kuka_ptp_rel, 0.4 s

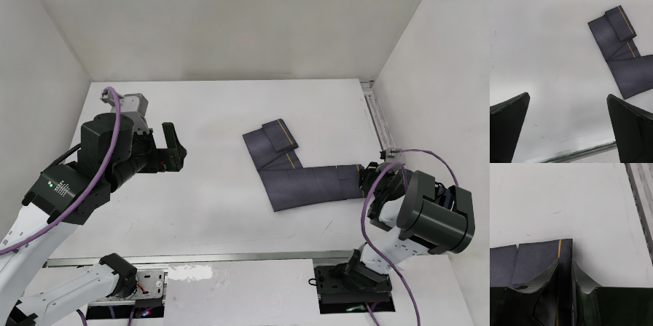R joints -30 93 13 58 -27 -5, 322 -412 43, 93 -3 -35, -7 -99 -9, 11. L joints -35 54 68 -45 -13 -25, 249 168 309, 81 -27 -51, -16 -96 25, 86. Camera -107 2 856, 50 -3 -87, -3 -100 1

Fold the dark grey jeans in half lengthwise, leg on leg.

R: PTP_REL {A1 -0.73, A2 5.49, A3 0.21, A4 5.22, A5 -0.80, A6 -1.31}
R: GRIP(0.0)
